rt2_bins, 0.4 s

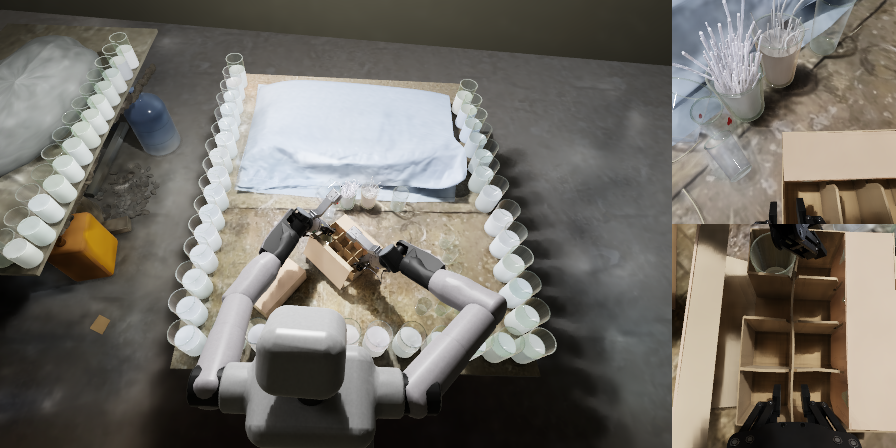R 500 -132 58, 33 34 -88, 72 -69 0, 21. L 645 -17 61, 41 -40 -82, -70 -72 0, 21. Camera -105 -32 1320, 52 -1 -85, 3 -100 2

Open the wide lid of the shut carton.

0 123 123 140 128 128 128 178 120 136 144 128 128 128 177
